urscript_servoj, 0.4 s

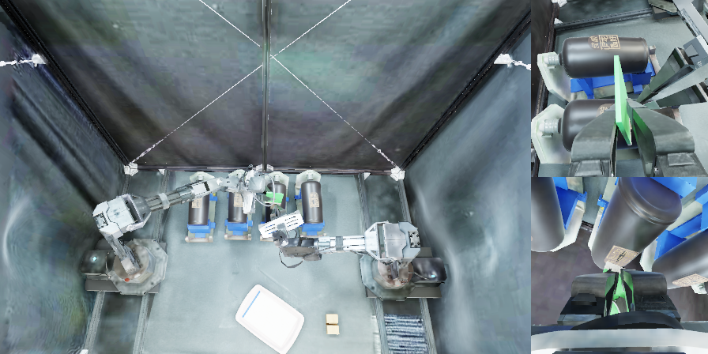R joints -3 14 14 -61 66 -87, 196 -45 168, 81 11 -58, -29 93 -23, 0. L joints 35 10 15 -70 30 92, 220 -27 201, 0 -85 -53, -99 5 -9, 4. Camera -227 -1 1260, 45 0 -89, 2 -100 1
servoj([-0.0564, 0.2451, 0.2419, -1.0628, 1.1514, -1.5180]) # right
rq_move(255) # right
servoj([0.6189, 0.1814, 0.2637, -1.2157, 0.5149, 1.6069]) # left
rq_move(240) # left

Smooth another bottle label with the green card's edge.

servoj([-0.0620, 0.2618, 0.2305, -1.0723, 1.1690, -1.5420]) # right
servoj([0.6072, 0.1830, 0.2412, -1.2245, 0.5088, 1.6018]) # left
rq_move(255) # left
